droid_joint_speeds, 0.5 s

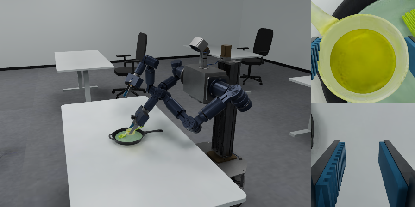R joints 166 -115 67 85 3 -128 -153, 590 -208 232, 57 10 -82, 18 -98 0, 24. L joints -138 -104 152 -83 -7 93 -53, 649 87 93, 59 -14 -80, -23 -97 0, 56. Torso joints 404. Base. Head 0 48. Camera 1112 1621 859, -36 -87 -34, -92 38 0

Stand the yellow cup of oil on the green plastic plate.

[0.00, 0.00, 0.00, 0.00, 0.00, 0.00, 0.00, 0.76, 0.19, -0.14, 0.25, 0.16, 0.20, -0.13, -0.23, 0.83, 0.000, 0.000, 0.000, 0.000, 0.00, 0.00]
